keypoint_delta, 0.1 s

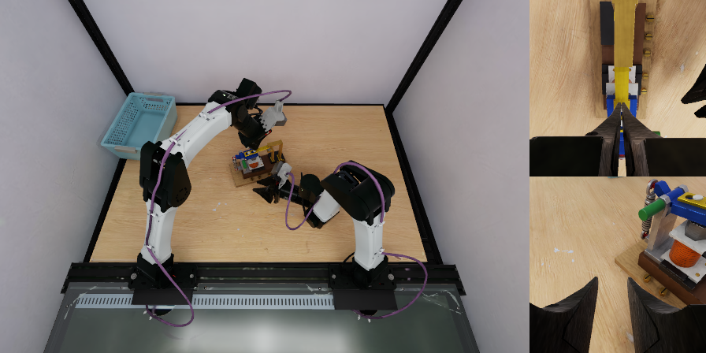R -21 765 407, -92 3 39, 39 3 92, 30. L -26 696 524, 47 87 17, 33 1 -94, 0. Camera 849, 0 86 50, 100 0 0

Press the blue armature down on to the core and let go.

R499498501499495496502494504 L500514500500500499500500499
